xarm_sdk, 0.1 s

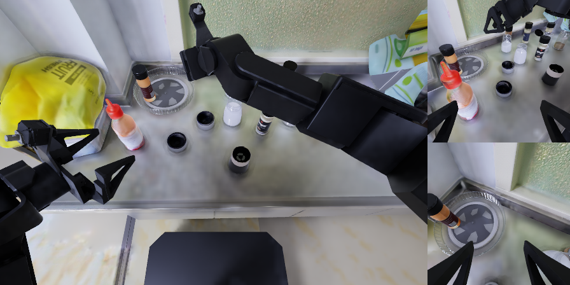R 653 65 157, 67 40 -63, 49 -87 -3, 61. L 390 216 170, 77 -53 -35, -57 -82 -1, 99. Base. Camera 216 25 488, 50 -1 -86, 0 -100 1
right.set_servo_cartesian([653.3, 65.1, 156.7, -177.4, -51.2, 27.3])
right.set_gripper_position(518)
left.set_servo_cartesian([390.0, 215.9, 170.3, -179.0, -69.8, -35.5])
left.set_gripper_position(841)
base.move(0.0, 0.0, 0.0)

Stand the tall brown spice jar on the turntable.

right.set_servo_cartesian([662.8, 14.2, 165.2, -177.8, -47.9, 21.9])
right.set_gripper_position(526)
left.set_servo_cartesian([390.0, 215.9, 170.2, -179.1, -69.8, -35.5])
